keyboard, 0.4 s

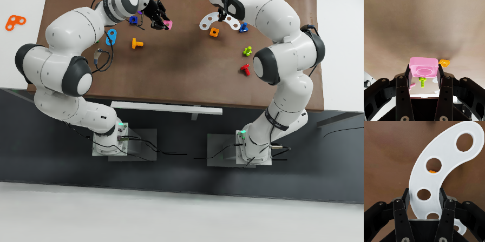R 200 1063 784, -2 100 -3, -1 -3 -100, 53. L -74 1006 694, 55 83 -6, 12 -1 99, 42. Camera 1178, 0 98 20, 100 0 0

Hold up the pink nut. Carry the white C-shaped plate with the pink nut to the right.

R> a73 s21 x40 L> d63 f8 w11 q4 x41
